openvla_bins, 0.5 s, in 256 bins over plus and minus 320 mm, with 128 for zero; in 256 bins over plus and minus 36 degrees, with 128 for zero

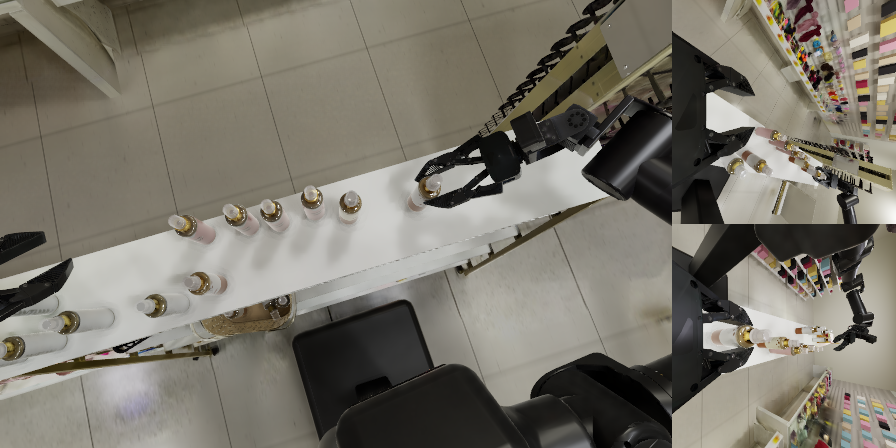R 167 -62 699, -82 35 44, -30 -94 18, 41. L -441 44 592, 51 -48 71, 76 63 -12, 60. Camera 794, 0 -18 -98

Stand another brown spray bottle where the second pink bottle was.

121 139 126 128 128 128 0 128 128 128 128 128 128 152
